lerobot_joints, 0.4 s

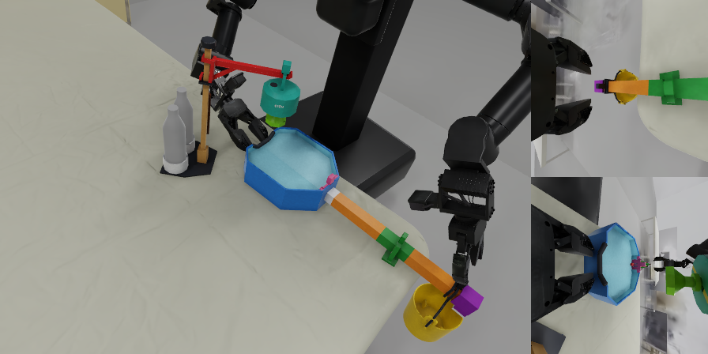R joints -26 -27 61 -66 -15 -16 49, 323 55 46, -11 90 -43, 99 12 0, 41. L joints -3 90 -46 -91 -15 28 -48, 240 720 107, -6 49 -87, -99 -14 -1, 60. Camera 989 687 865, -52 -46 -72, -75 65 13
{"right_j1.pos": -26.0, "right_j2.pos": -26.6, "right_j3.pos": 61.1, "right_j4.pos": -66.4, "right_j5.pos": -15.0, "right_j6.pos": -16.3, "right_j7.pos": 48.7, "right_grip.pos": 49, "left_j1.pos": -3.2, "left_j2.pos": 90.1, "left_j3.pos": -45.7, "left_j4.pos": -90.9, "left_j5.pos": -15.3, "left_j6.pos": 28.1, "left_j7.pos": -47.7, "left_grip.pos": 73}

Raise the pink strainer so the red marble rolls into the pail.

{"right_j1.pos": -25.9, "right_j2.pos": -27.6, "right_j3.pos": 60.9, "right_j4.pos": -66.8, "right_j5.pos": -15.4, "right_j6.pos": -16.5, "right_j7.pos": 49.1, "right_grip.pos": 49, "left_j1.pos": -3.0, "left_j2.pos": 91.7, "left_j3.pos": -45.9, "left_j4.pos": -93.5, "left_j5.pos": -12.5, "left_j6.pos": 28.3, "left_j7.pos": -46.7, "left_grip.pos": 51}
